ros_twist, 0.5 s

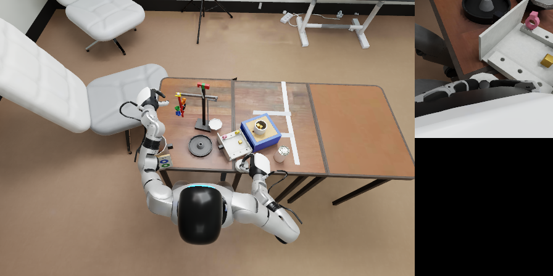R 266 -178 37, 33 68 -65, 91 -42 3, 14, tips -19 121 166, -20 146 170, -20 111 95, -39 113 88, -57 125 83. L 495 195 228, 47 -61 -64, 81 58 5, 23, tips 5 117 169, 5 152 171, 13 112 98, 34 115 95, 53 125 92. Camera -173 -20 1067, 49 1 -87, 4 -100 0

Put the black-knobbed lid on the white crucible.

right_twist: {linear: {x: 0.014, y: -0.027, z: 0.111}, angular: {x: -0.03, y: -0.01, z: 0.29}}
right_gripper: {position: 0.000}
right_thumb: {thumb_x: 0.000, thumb_y: 0.000, thumb_z: 0.000}
right_index: {index_x: 0.000, index_y: 0.000, index_z: 0.000}
right_middle: {middle_x: 0.000, middle_y: 0.000, middle_z: 0.000}
right_ring: {ring_x: 0.000, ring_y: 0.000, ring_z: 0.000}
right_little: {little_x: 0.000, little_y: 0.000, little_z: 0.000}
left_twist: {linear: {x: 0.000, y: 0.000, z: 0.000}, angular: {x: 0.00, y: 0.00, z: 0.00}}
left_gripper: {position: 0.026}
left_thumb: {thumb_x: 0.000, thumb_y: 0.000, thumb_z: 0.000}
left_index: {index_x: 0.000, index_y: 0.000, index_z: 0.000}
left_middle: {middle_x: 0.000, middle_y: 0.000, middle_z: 0.000}
left_ring: {ring_x: 0.000, ring_y: 0.000, ring_z: 0.000}
left_little: {little_x: 0.000, little_y: 0.000, little_z: 0.000}
